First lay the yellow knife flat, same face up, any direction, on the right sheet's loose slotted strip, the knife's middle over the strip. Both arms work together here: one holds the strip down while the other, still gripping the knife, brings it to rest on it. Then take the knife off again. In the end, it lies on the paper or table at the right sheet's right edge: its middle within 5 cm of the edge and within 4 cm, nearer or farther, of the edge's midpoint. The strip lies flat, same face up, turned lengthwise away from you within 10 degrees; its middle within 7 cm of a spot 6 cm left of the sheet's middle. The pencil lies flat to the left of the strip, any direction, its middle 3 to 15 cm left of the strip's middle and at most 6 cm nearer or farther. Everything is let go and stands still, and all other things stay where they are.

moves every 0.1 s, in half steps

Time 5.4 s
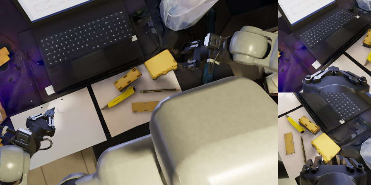C580 R537791328453588508514499599042e651687293 L433789285520576561593506463000e425714154

R440524476497466485500 L521518495490514502500
R437526474501470489500 L515514497492512503500
R443524471499474493500 L512512499495510502500e456470525
R444524469498476495500e408464596 L512512499495510502500e452464527
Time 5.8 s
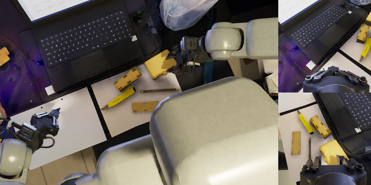C580 R525795323458591498496500600042e636680316 L437791285524580556589505455000e417710159

R440526469500478496500e396464593 L512516495492510503500
R442528468502476492500 L513514496492510503500
R441526463501476494500 L513512497495510502500
R437526461501476494500e383482566 L512512499495510502500e458468534
